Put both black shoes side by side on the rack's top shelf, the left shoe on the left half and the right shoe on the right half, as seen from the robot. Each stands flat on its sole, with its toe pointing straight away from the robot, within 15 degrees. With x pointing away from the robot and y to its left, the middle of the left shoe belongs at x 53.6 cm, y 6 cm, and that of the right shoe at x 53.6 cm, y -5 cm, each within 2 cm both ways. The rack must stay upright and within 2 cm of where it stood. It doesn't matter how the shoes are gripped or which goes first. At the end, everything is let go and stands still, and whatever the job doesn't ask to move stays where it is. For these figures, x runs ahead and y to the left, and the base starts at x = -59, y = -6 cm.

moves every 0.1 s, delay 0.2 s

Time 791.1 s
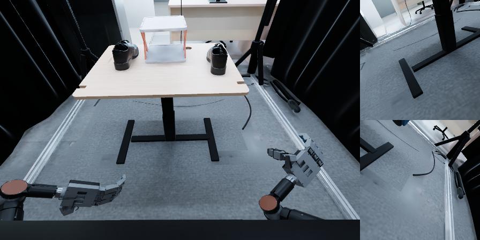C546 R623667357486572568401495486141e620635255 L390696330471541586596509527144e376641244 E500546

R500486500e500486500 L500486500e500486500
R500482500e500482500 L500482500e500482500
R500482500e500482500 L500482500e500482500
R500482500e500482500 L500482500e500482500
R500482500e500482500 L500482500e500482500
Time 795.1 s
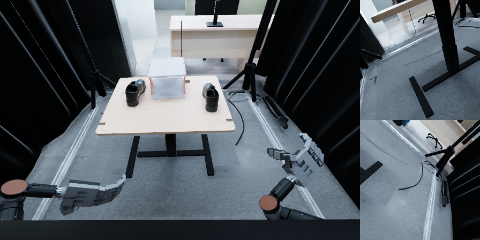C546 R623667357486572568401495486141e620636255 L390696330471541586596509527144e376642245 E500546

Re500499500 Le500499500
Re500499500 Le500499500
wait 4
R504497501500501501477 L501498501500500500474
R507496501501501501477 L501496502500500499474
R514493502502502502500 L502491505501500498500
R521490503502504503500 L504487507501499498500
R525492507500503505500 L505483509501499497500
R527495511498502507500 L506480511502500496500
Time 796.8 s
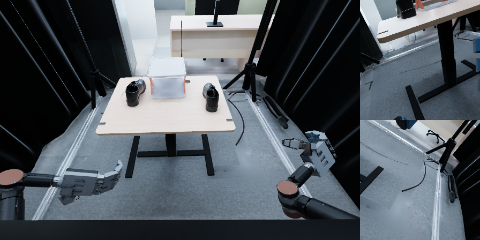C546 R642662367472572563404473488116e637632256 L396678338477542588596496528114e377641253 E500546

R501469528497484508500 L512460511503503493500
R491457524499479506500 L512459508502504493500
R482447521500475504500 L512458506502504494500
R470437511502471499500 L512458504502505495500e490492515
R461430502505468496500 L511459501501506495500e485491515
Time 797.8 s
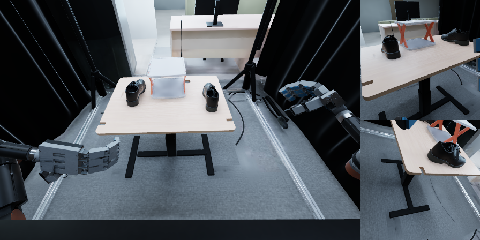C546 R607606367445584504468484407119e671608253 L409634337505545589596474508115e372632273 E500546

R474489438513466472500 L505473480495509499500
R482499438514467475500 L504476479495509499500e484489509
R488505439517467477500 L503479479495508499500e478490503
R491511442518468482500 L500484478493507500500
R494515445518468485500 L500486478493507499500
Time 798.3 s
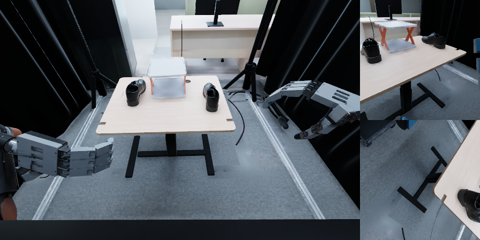C546 R596605335489599507528510405119e670612250 L411622326519554582596472496116e365627278 E500546

R496513448518469488500 L500488479493507499500e481492499
R499510452519470491500 L500490480493506499500e475492495
R501508457518473494500 L499493480493505500500
R503506462517475496500 L499494481493505499500
R504504467515478498500 L500495483493504498500
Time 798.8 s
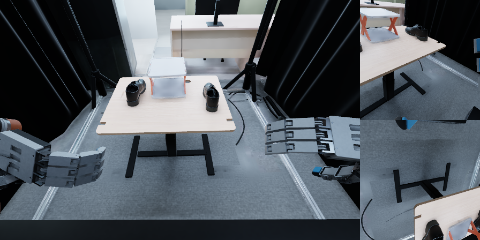C546 R594611307497591542579528446119e667616247 L411615314529565570595470489116e357623278 E500546

R505502471514481499500 L500496485493503498500e484496492
R505501477512485500500 L501497487493502498500e483496491
R504501482509488501500 L500498488493502499500
R502500489507492501500 L501497490495502498500
R501499495504496502500 L501497491495501498500
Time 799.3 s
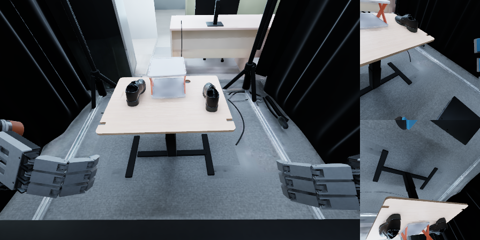C546 R596613292480577561592535486119e666617245 L411613306536572559593464488117e353622276 E500546

R501499497 L500498495
Le495498498
Le495497498
hold
hold
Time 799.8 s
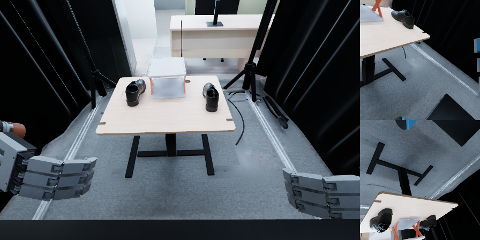C546 R597613291477574563592537490119e666618245 L411612304537574556592462489117e352622275 E500546

hold
B505501500
B510501500
B515502500
B518503500
B520503500
B520504500
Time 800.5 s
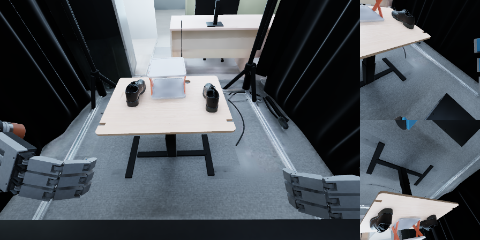C546 R597613291477574563592537490119e666618245 L411612304537574556592462489117e352622275 E500546

B520504501
B520504501
B520504501
B521504500
B521504500
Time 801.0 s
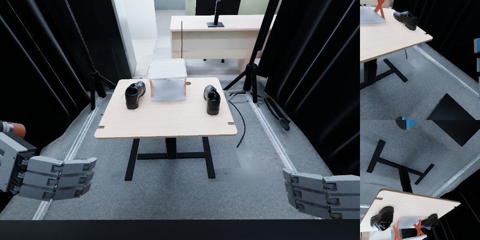C546 R597613291477574563592537490119e666618245 L411612304537574556592462489117e352622275 E500546

B521504501
B521503501
B520503500
B520503501
B520504501
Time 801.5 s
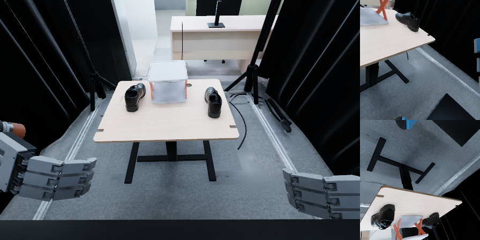C546 R597613291477574563592537490119e666618245 L411612304537574556592462489117e352622275 E500546

B520504501
B521504500
B521504500
B521504501
B521504501
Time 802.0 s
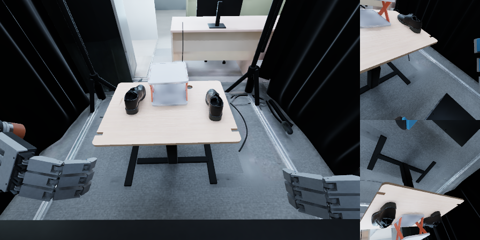C546 R597613291477574563592537490119e666618245 L411612304537574556592462489117e352622275 E500546

B520504501
B520504501
B520504501
B520504500
B521504500
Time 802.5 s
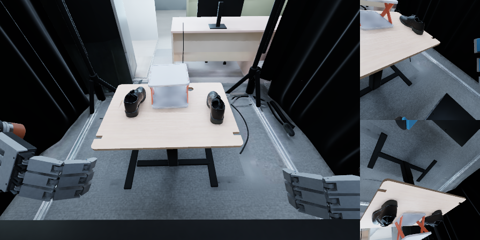C546 R597613291477574563592537490119e666618245 L411612304537574556592462489117e352622275 E500546

B521504500
B521504501
B521504501
B520504501
B520504500
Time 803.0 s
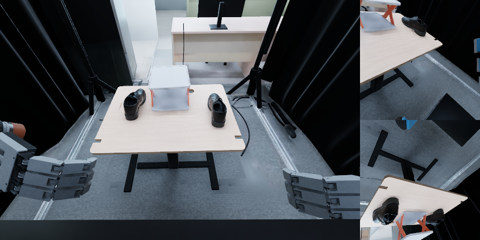C546 R597613291477574563592537490119e666618245 L411612304537574556592462489117e352622275 E500546

B520504500
B520503501
B520503501
B521503500
B521504500
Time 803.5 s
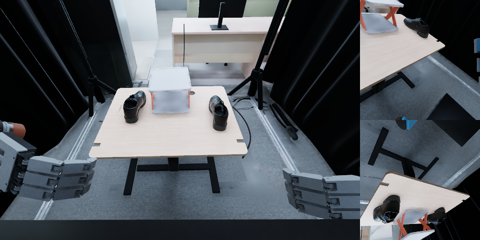C546 R597613291477574563592537490119e666618245 L411612304537574556592462489117e352622275 E500546

B521504501
B521504501
B520504501
B520504501
B520504500
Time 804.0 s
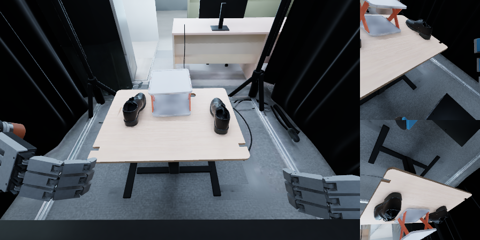C546 R597613291477574563592537490119e666618245 L411612304537574556592462489117e352622275 E500546

B520504500
B521504501
B521504501
B521504500
B521504500
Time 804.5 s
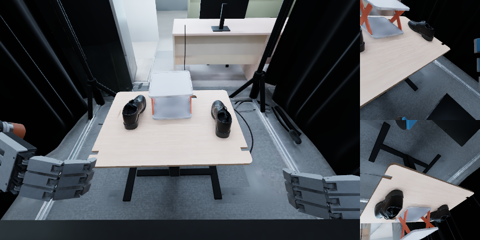C546 R597613291477574563592537490119e666618245 L411612304537574556592462489117e352622275 E500546

B520504501
B520504501
B520504501
B520504501
B521504500
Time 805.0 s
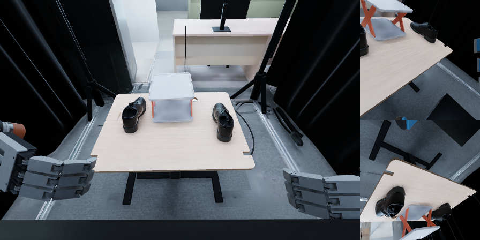C546 R597613291477574563592537490119e666618245 L411612304537574556592462489117e352622275 E500546

B521504500
B521503500
B521503501
B520503501
B520504501
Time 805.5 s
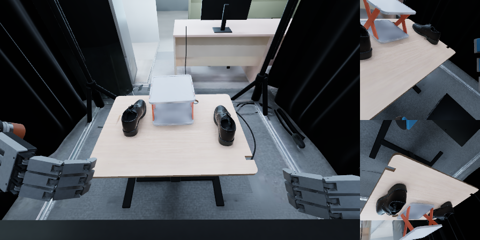C546 R597613291477574563592537490119e666618245 L411612304537574556592462489117e352622275 E500546

B520504500
B520504500
B521504500
B521504501
B521504501
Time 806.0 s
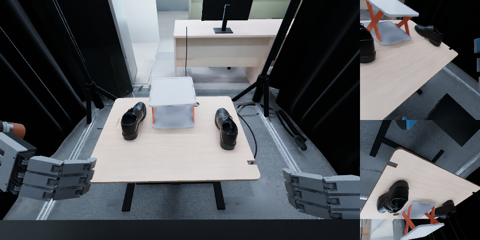C546 R597613291477574563592537490119e666618245 L411612304537574556592462489117e352622275 E500546

B521504501
B520504501
B520504501
B520504500
B520504500
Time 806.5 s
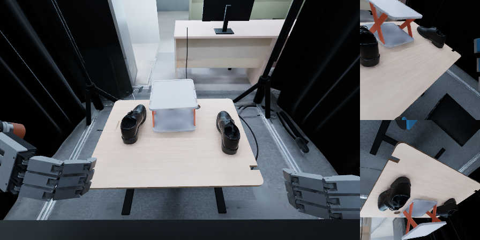C546 R597613291477574563592537490119e666618245 L411612304537574556592462489117e352622275 E500546

B521504501
B521504501
B521504501
B521504500
B520504500
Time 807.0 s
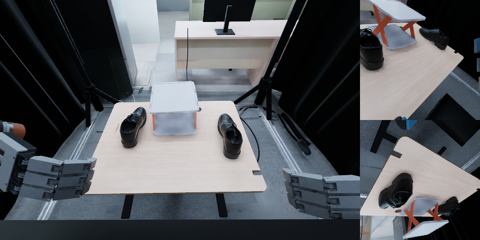C546 R597613291477574563592537490119e666618245 L411612304537574556592462489117e352622275 E500546

B520503501
B520503501
B520503501
B521504500
B521504500
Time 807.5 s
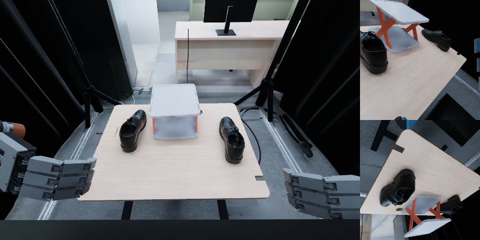C546 R597613291477574563592537490119e666618245 L411612304537574556592462489117e352622275 E500546

B521504501
B521504501
B520504501
B520504501
B520504501
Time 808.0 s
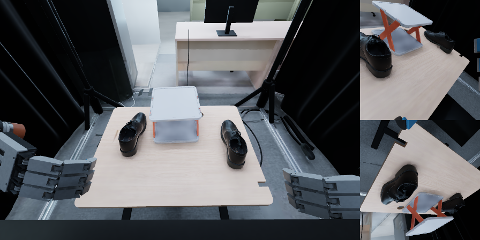C546 R597613291477574563592537490119e666618245 L411612304537574556592462489117e352622275 E500546

B520504500
B521504500
B521504500
B521504501
B521504501
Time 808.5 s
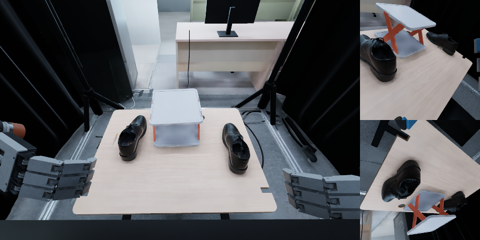C546 R597613291477574563592537490119e666618245 L411612304537574556592462489117e352622275 E500546

B520504501
B520504500
B520504500
B520503500
B520503501
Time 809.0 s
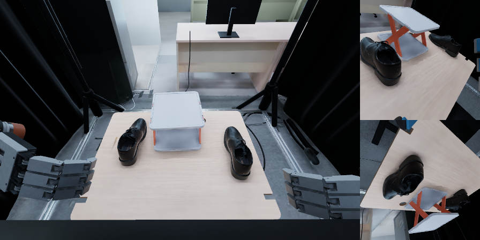C546 R597613291477574563592537490119e666618245 L411612304537574556592462489117e352622275 E500546

B521503501
B521504501
B521504500
B521504500
B520504501
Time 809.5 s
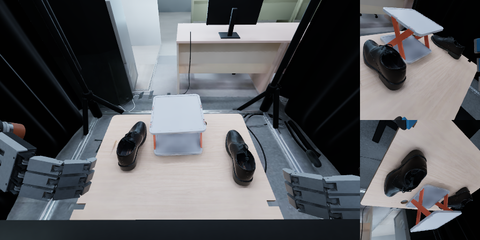C546 R597613291477574563592537490119e666618245 L411612304537574556592462489117e352622275 E500546

B520504501
B520504500
B520504501
B521504501
B521504500
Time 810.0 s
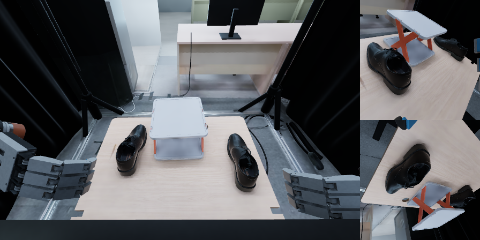C546 R597613291477574563592537490119e666618245 L411612304537574556592462489117e352622275 E500546

B521504500
B521504501
B520504501
B520504501
B520504501
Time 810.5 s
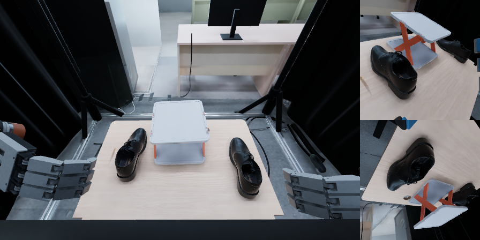C546 R597613291477574563592537490119e666618245 L411612304537574556592462489117e352622275 E500546

B520504501
B521503500
B521503500
B521503500
B521504501
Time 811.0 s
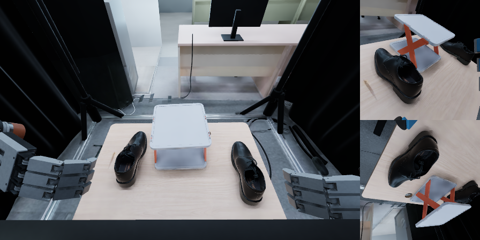C546 R597613291477574563592537490119e666618245 L411612304537574556592462489117e352622275 E500546

B520504501
B520504501
B520504500
B520504500
B521504500
